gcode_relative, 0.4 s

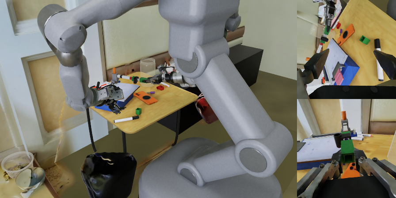R 389 -83 120, 88 39 -26, 40 -92 0, 24. L 268 175 140, 21 -88 -43, -57 24 -78, 88. Camera -568 827 713, 62 -62 -48, -70 -71 0

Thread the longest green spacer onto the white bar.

T1 G91 G1 X4.4 Y2.6 Z0.4 A0.4 B-0.5 C-0.2 S0.0
T2 G91 G1 X0.0 Y0.0 Z0.0 A0.0 B0.0 C0.0 S88.2
